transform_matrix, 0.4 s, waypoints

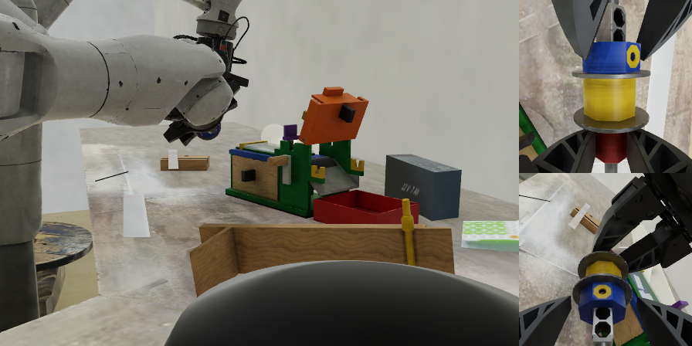R 339 -94 185, 34 89 -31, 80 -10 59, 54. L 350 -19 183, -17 0 -99, -98 9 17, 26. Camera 49 -1060 294, 37 91 -19, 93 -37 0
right matrix: -0.490 0.802 0.342 0.339 0.452 -0.102 0.886 -0.094 0.745 0.589 -0.313 0.185; gripper: 0.054
left matrix: -0.089 -0.981 -0.172 0.350 -0.996 0.091 -0.002 -0.019 0.018 0.171 -0.985 0.183; gripper: 0.026

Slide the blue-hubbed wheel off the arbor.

right matrix: -0.491 0.803 0.339 0.343 0.451 -0.099 0.887 -0.082 0.745 0.588 -0.313 0.180
left matrix: -0.090 -0.981 -0.171 0.350 -0.996 0.091 -0.001 -0.019 0.017 0.171 -0.985 0.183; gripper: 0.009
